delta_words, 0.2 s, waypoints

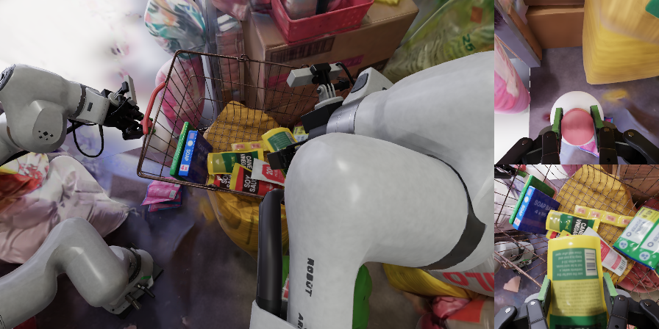R 77 452 231, -36 88 31, 88 21 41, 62. L -293 700 454, 55 81 20, 33 1 -94, 37. Camera 1122, 0 91 42, 100 0 0

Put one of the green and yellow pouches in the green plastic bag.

R up 2 near 29 tipaway 2 ccw 2 tipright 2 close 39 L right 12 down 22 away 12 cw 2 close 37
